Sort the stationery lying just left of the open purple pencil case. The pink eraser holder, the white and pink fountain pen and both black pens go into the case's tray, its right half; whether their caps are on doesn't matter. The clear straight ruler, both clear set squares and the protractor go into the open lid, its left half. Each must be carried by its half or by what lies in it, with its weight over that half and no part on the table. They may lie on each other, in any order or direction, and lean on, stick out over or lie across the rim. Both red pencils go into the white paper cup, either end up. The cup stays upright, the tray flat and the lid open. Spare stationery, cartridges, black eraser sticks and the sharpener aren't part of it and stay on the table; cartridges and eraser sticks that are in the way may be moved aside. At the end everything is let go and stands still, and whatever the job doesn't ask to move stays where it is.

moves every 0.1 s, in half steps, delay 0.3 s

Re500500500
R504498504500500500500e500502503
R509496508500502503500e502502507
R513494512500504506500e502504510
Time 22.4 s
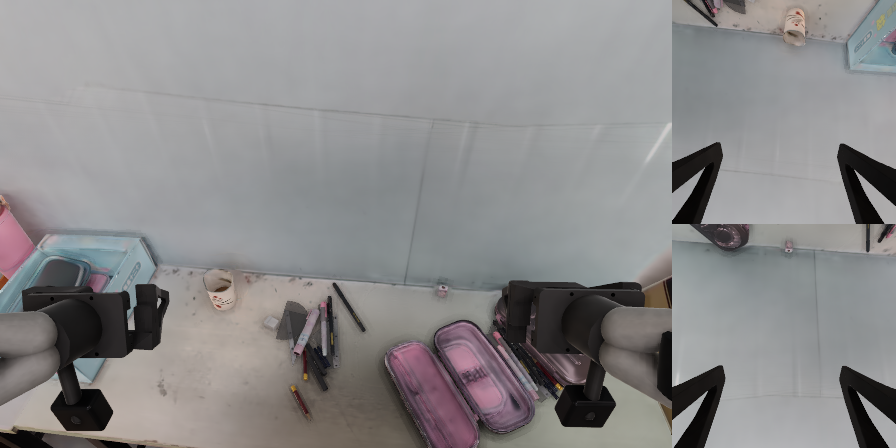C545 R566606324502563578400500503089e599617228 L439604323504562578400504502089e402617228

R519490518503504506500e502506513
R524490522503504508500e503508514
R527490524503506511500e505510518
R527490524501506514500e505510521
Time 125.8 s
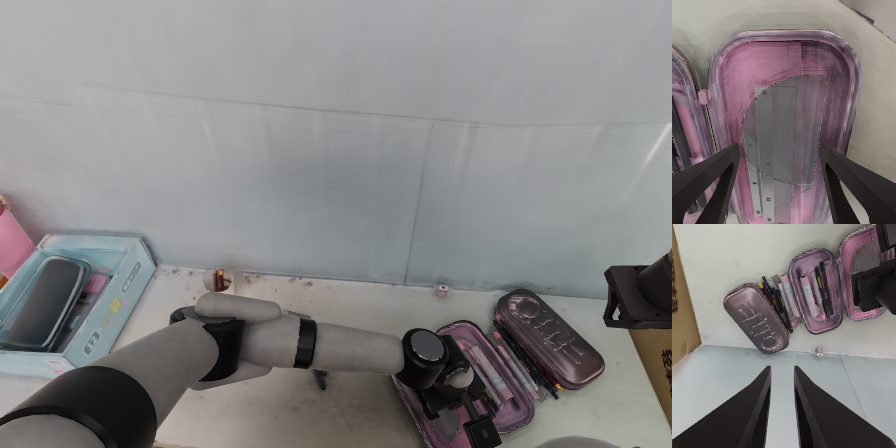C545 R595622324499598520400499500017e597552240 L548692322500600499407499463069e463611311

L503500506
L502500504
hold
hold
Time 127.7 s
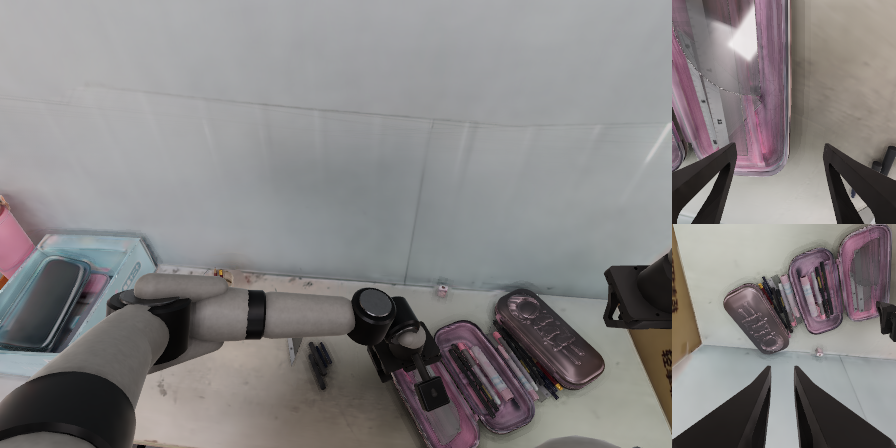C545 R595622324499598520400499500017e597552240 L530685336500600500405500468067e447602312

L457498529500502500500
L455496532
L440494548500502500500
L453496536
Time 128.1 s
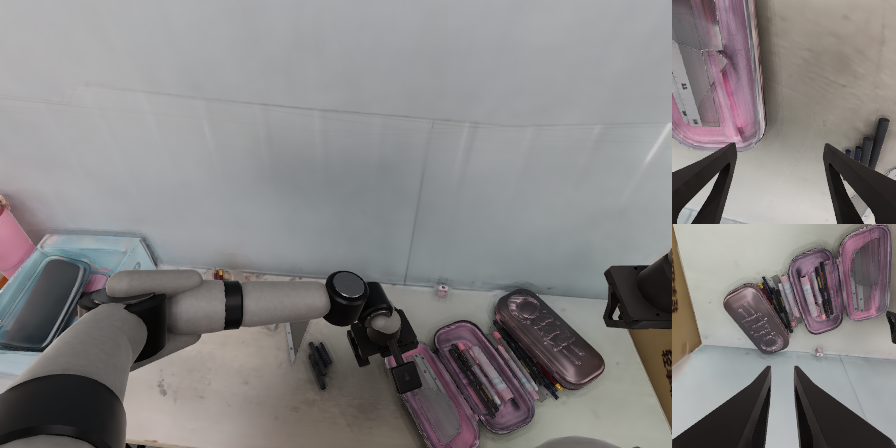C545 R595622324499598520400499500017e597552240 L521685342500600500405500470067e442600311

L459494530499502499500
L456494533497506497500
L437494548500502500500
L453496533
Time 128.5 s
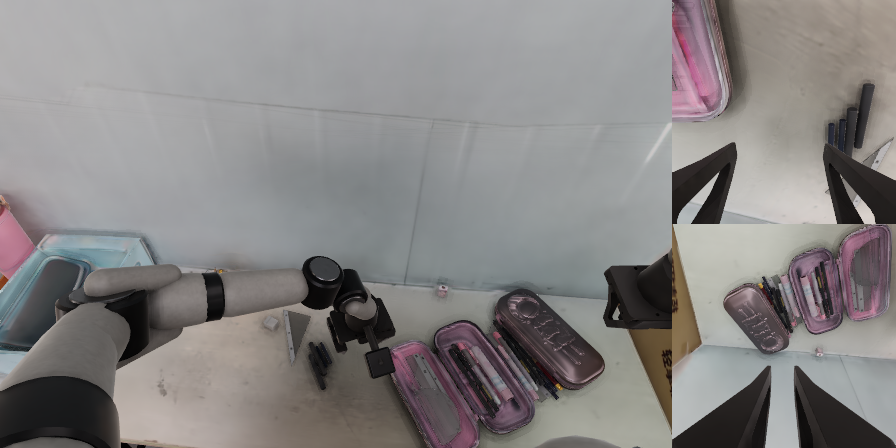C545 R595622324499598520400499500017e597552240 L512685349500600500404500472067e438598310

L460494529500502500505
L456492536500506497505
L441494549501504499500
L455496532
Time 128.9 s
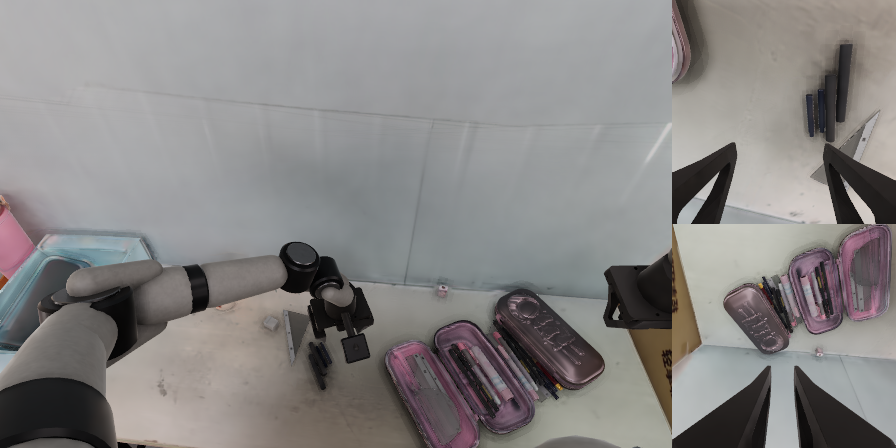C545 R595622324499598520400499500017e597552240 L503685356500600499403500474068e435596309

L460496529
L455494535501506499500
L447494543
L459498527
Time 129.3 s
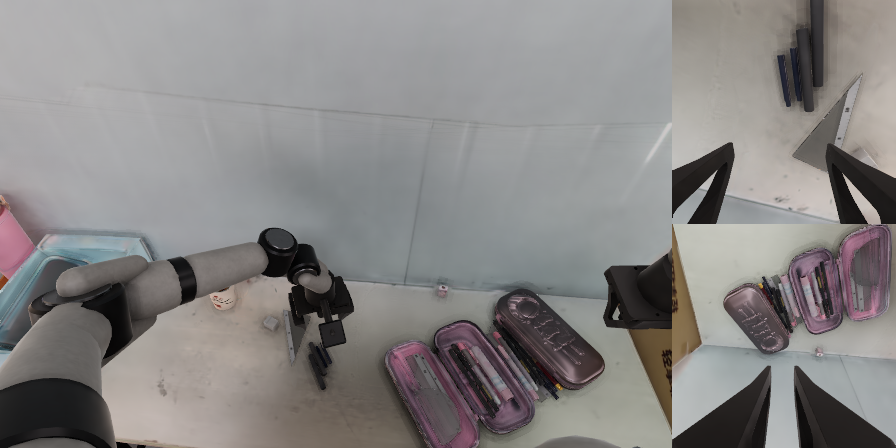C545 R595622324499598520400499500017e597552240 L493685363500600499403500476071e434596309

L474508520499502499500
L484518512
L488522510
L497516506
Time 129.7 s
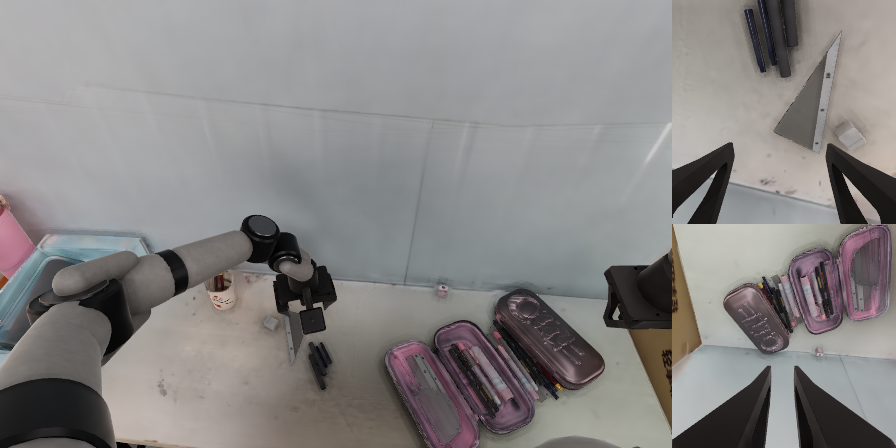C545 R595622324499598520400499500017e597552240 L484685370500600501403500477071e435596309

L499510507500504497500
L497508506
L496508504
L496506504
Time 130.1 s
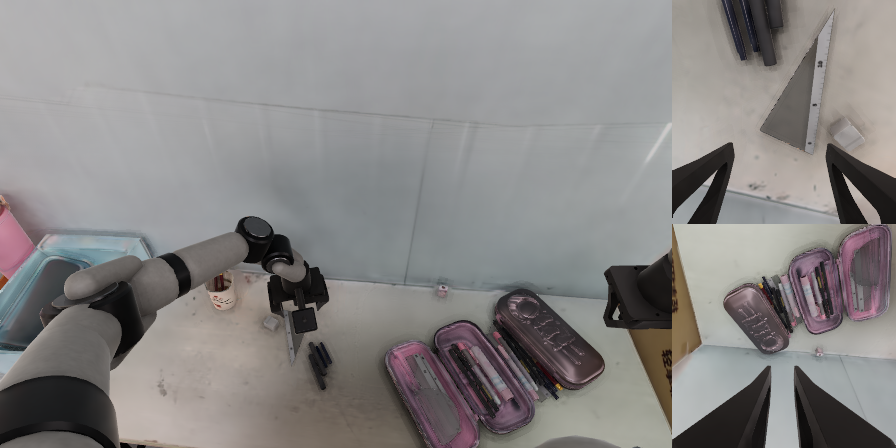C545 R595622324499598520400499500017e597552240 L481689372500600500402500478071e436598310

L496506504
L499506504
hold
L506498500
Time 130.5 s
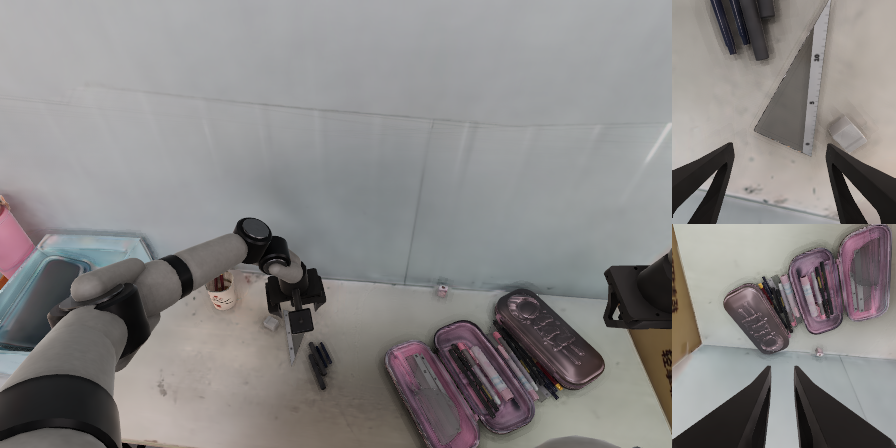C545 R595622324499598520400499500017e597552240 L480691373500600500402500478071e437599310

L504494501
L503494500
hold
hold
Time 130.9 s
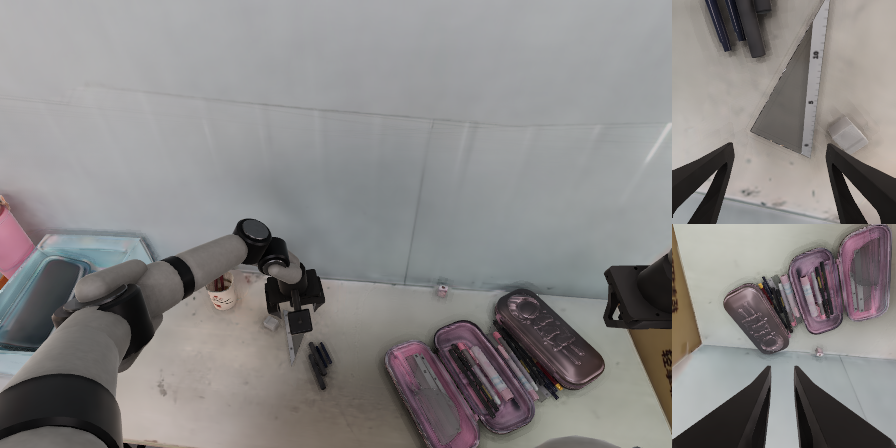C545 R595622324499598520400499500017e597552240 L480692373500600500402500479071e438600311

hold
L500508500
L501516501
L499530501
L501540499
L501532499
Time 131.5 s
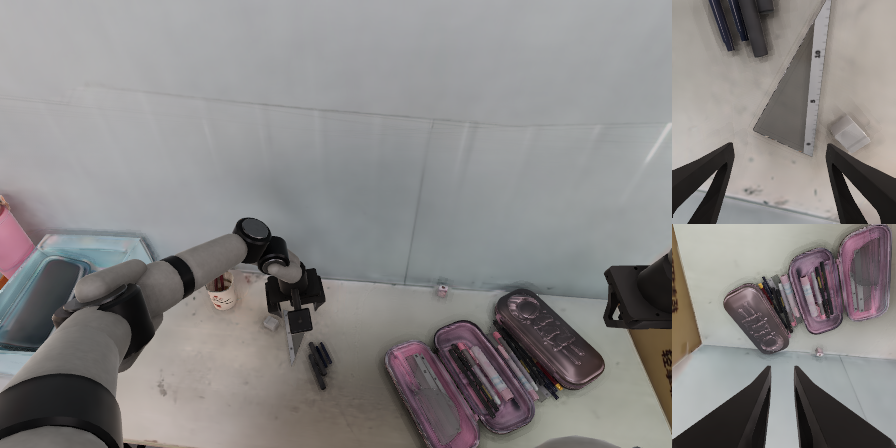C545 R595622324499598520400499500017e597552240 L480693374501600500402501479071e439602311

L503520497
L503512500
L500512500
L501510499499500501495
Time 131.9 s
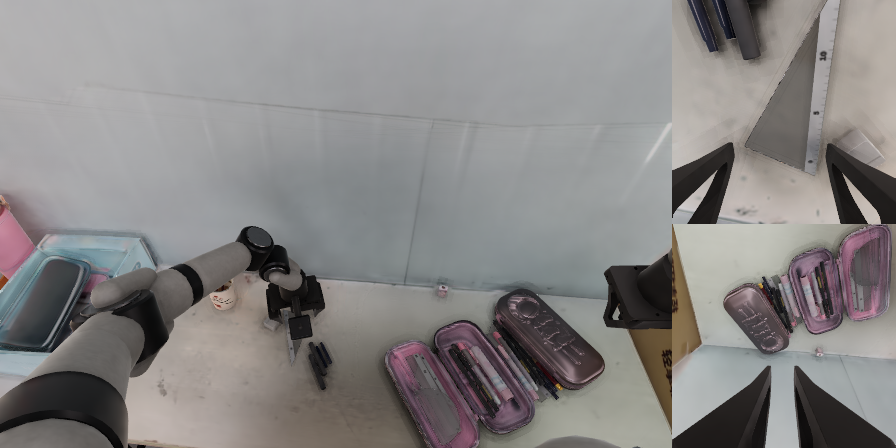C545 R595622324499598520400499500017e597552240 L480699373501600500402501479071e441604311

L501506499499500501495
L500502500501500501490
L499502499501500501490
L496502499500500500490
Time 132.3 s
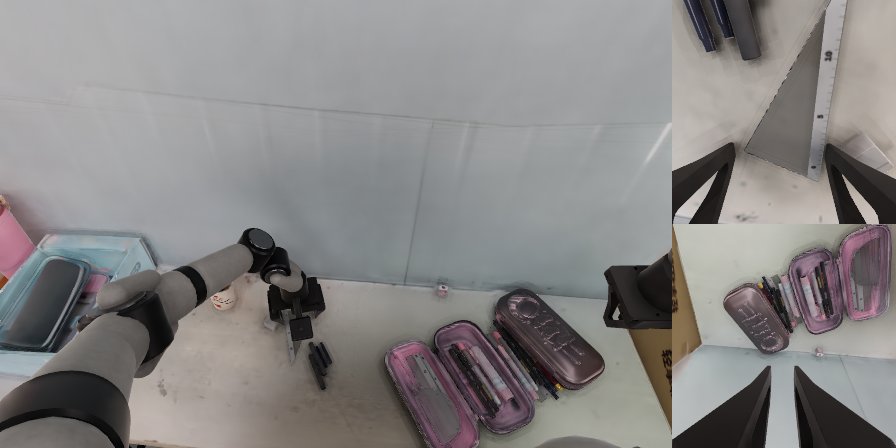C545 R595622324499598520400499500017e597552240 L480699374501600500402501479066e442605311

L499502499500500500490
L499502499500500500495
L499502499500500500495
L497480500500500500495
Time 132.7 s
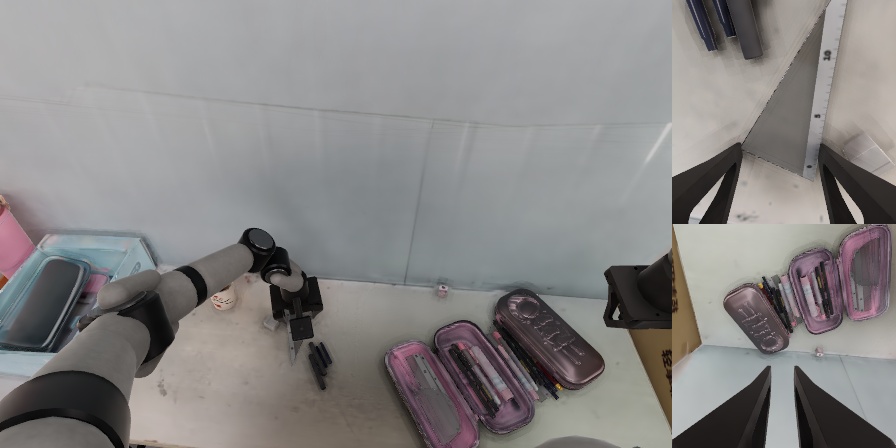C545 R595622324499598520400499500017e597552240 L480699374501600500402501479059e442605311

L499458499500500500505
L497442503
L498434509
L495462506
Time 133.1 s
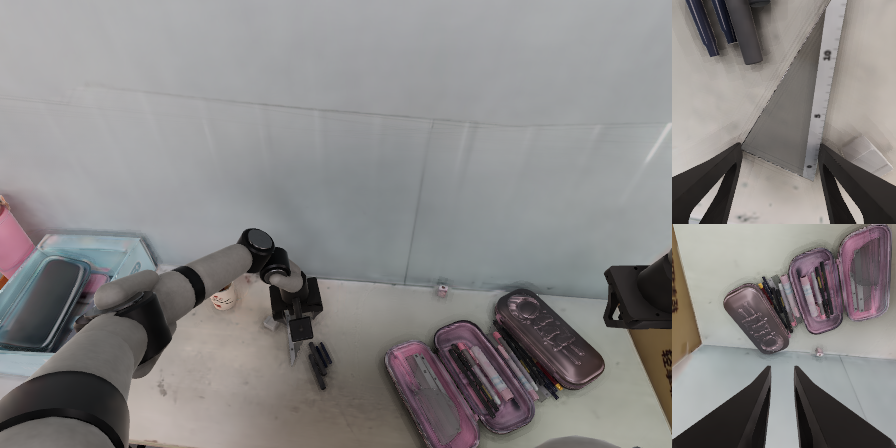C545 R595622324499598520400499500017e597552240 L480697372502600499402501479059e440603311

L494488503
L496500499
hold
L496500499
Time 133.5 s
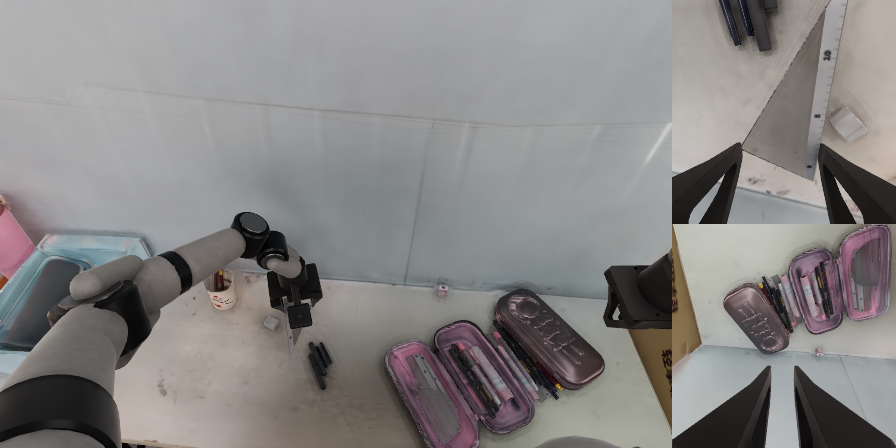C545 R595622324499598520400499500017e597552240 L480689374502600501402502479059e437599311

hold
hold
hold
hold
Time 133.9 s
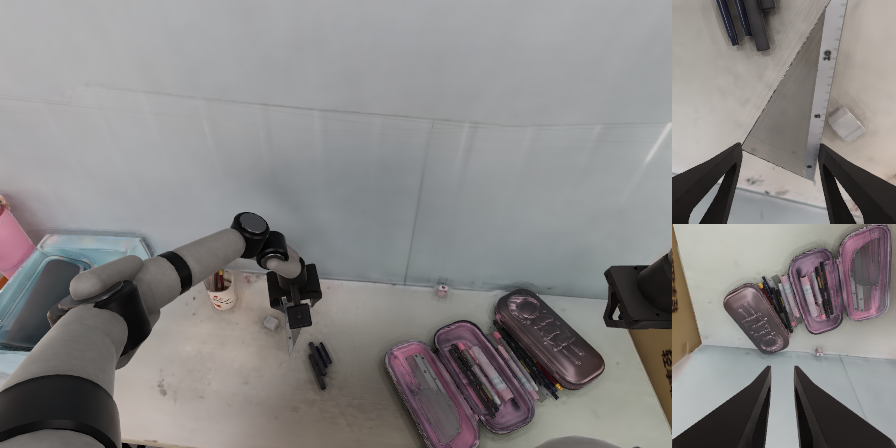C545 R595622324499598520400499500017e597552240 L480689374501600500402501479059e437598310

hold
L518486489
L536474481
L558470475500500500500
L565476473
L564486466501498499500
L562492468501496499500
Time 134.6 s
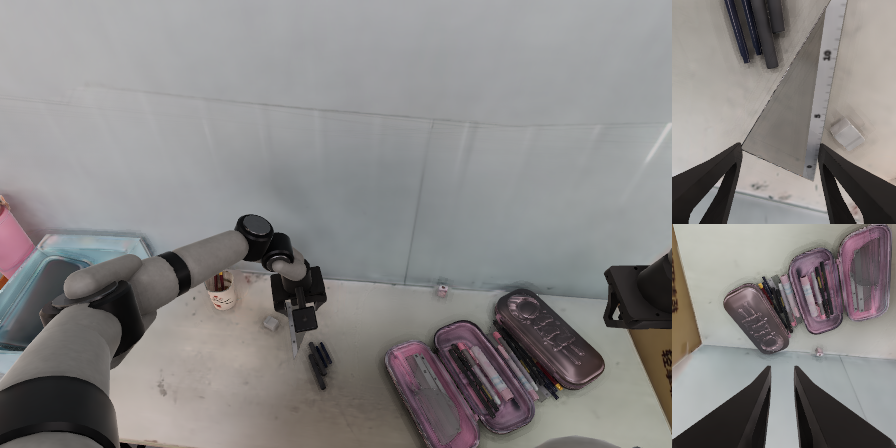C545 R595622324499598520400499500017e597552240 L485686370500600499403500477059e436597310

L564494469500496500500
L565494470501496501500
L576494464501498499500
L576494461
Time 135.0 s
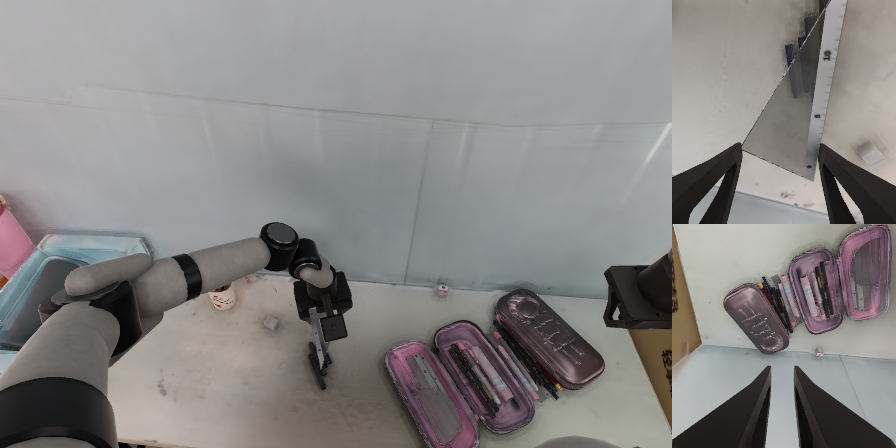C545 R595622324499598520400499500017e597552240 L496685364499600499404499473059e437597310

L571496464500498497500
L572498463500496497500
L575498460499496499500
L575498460
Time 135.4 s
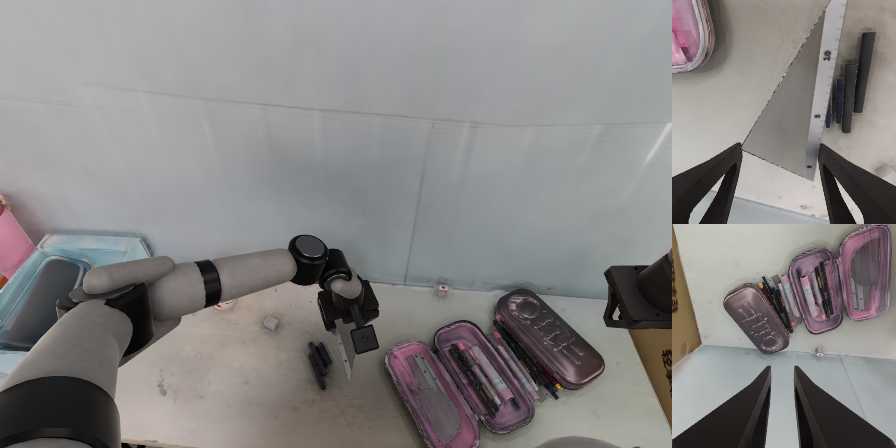C545 R595622324499598520400499500017e597552240 L510684358499600501405500470059e441598311

L576496461500498497500
L575496460
L573496459500498497500
L569502463501498499500
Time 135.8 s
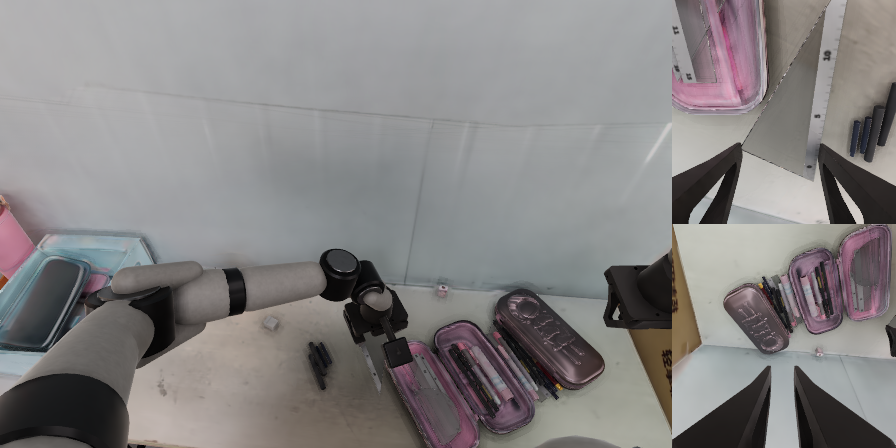C545 R595622324499598520400499500017e597552240 L522684351499600500406499466059e446600312

L561506469501498499500
L551508474
L540506483501498499500
L524506492
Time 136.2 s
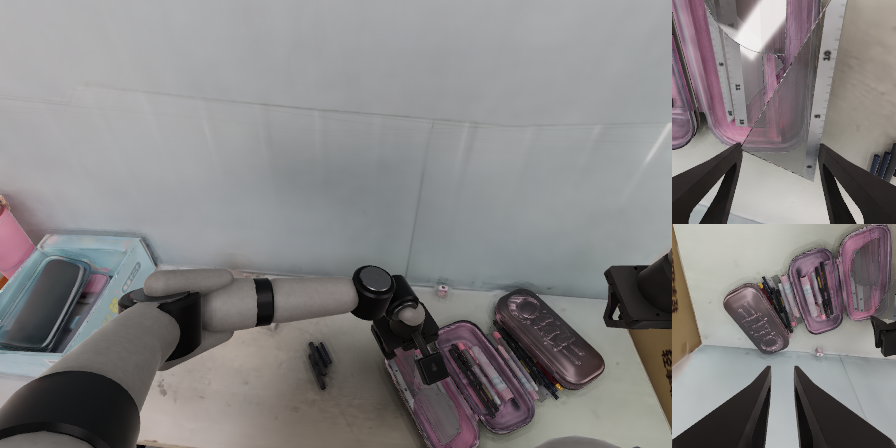C545 R595622324499598520400499500017e597552240 L535685343500600499407500464059e453603313

L514512497
L507516501
L507518501
L510514501
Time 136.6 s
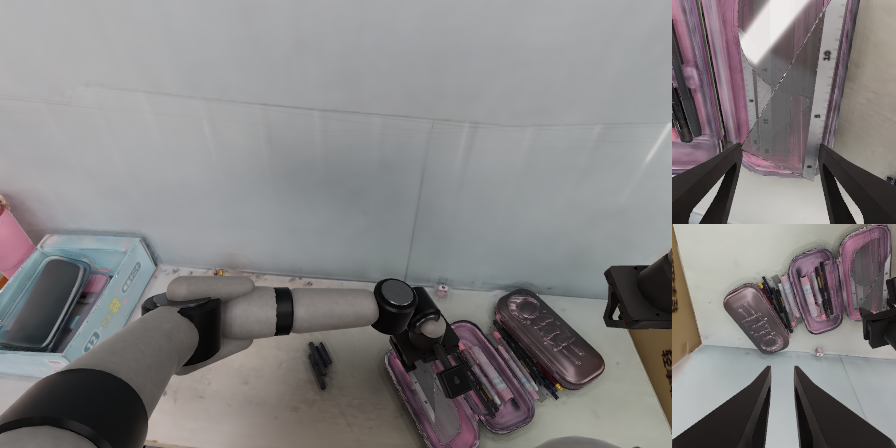C545 R595622324499598520400499500017e597552240 L541686340501600499407501463059e457606313

L510512501
L511512502
L511514502
L511508502
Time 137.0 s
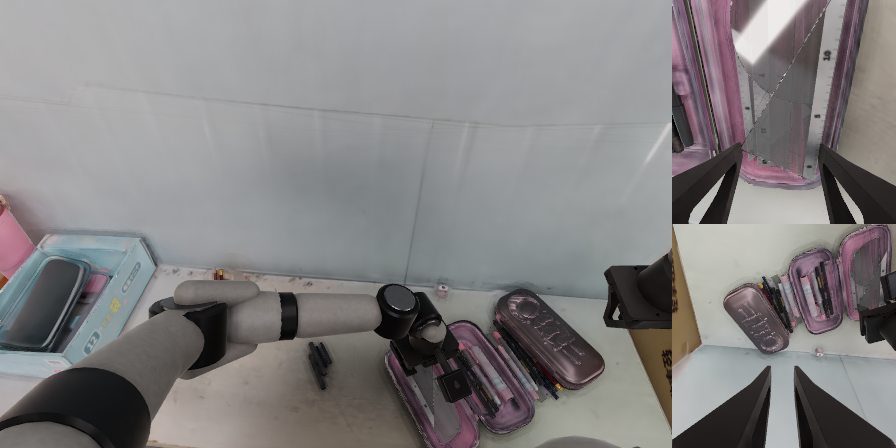C545 R595622324499598520400499500017e597552240 L541690339500600499407499462059e459608313

L510502501503502497514
L510498504503502497509
L507498504
L507498504
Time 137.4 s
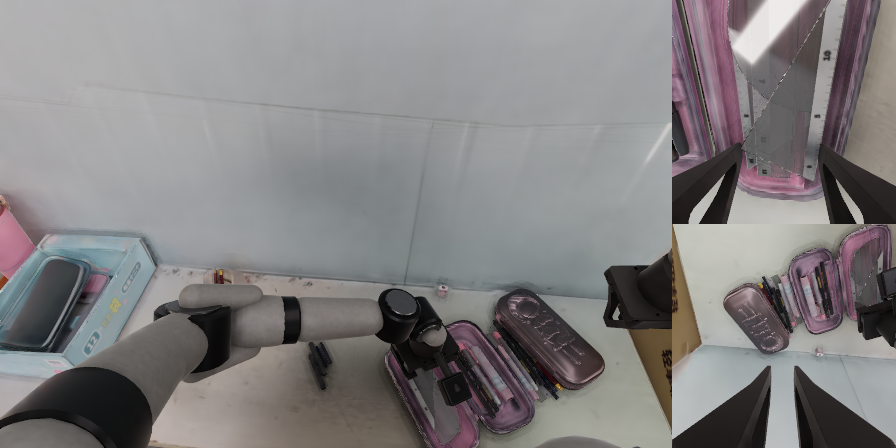C545 R595622324499598520400499500017e597552240 L541691339500600499408499462062e459609312

L507498504
L506500503
L504500501
hold
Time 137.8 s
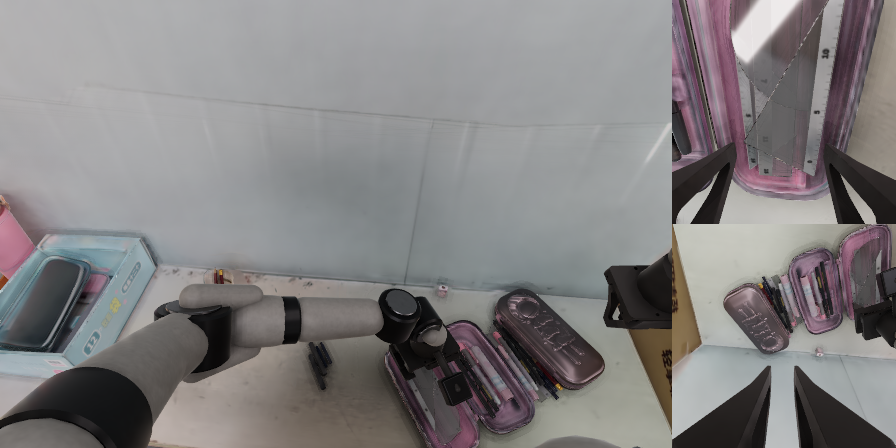C545 R595622324499598520400499500017e597552240 L541691339500600500407500462068e460609312

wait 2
L500482500
L500464500
L492440500
L485424502
L452422511500508503500
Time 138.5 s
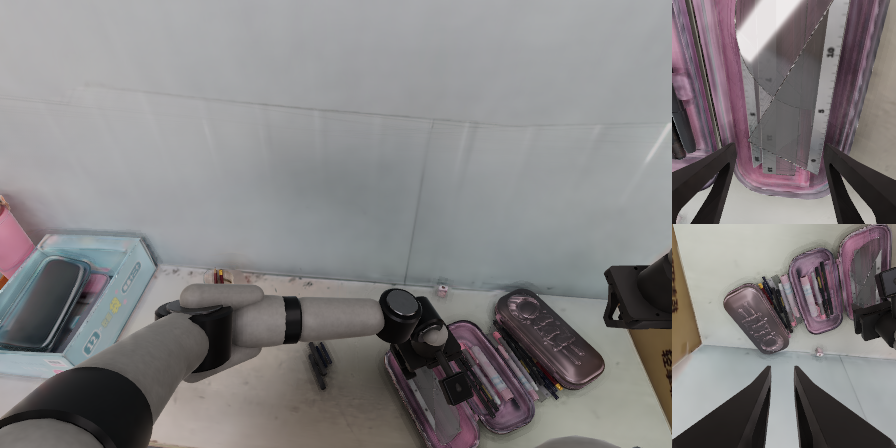C545 R595622324499598520400499500017e597552240 L542689339501600500407501463068e458607313

L424430512500520503500
L404440513499524504500
L400442514500522503500
L403440511500524503500
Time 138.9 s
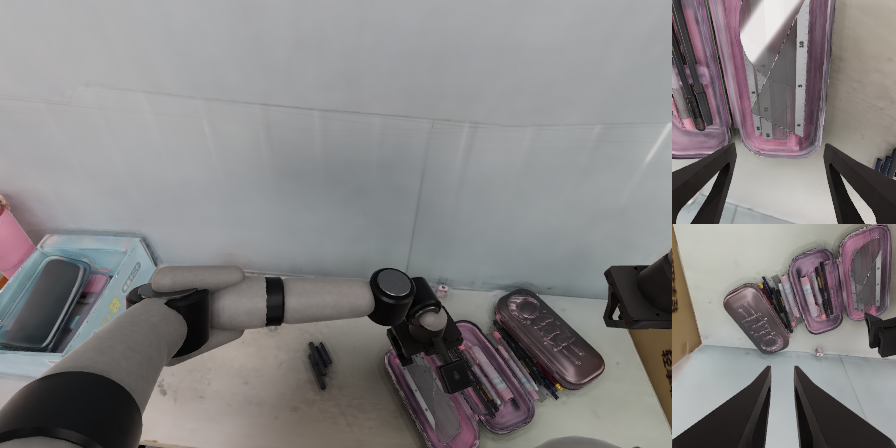C545 R595622324499598520400499500017e597552240 L536675339502600500404502472068e450599313

L406438511500524503500
L442460510500512500500
L479484505
L504496496e503490500
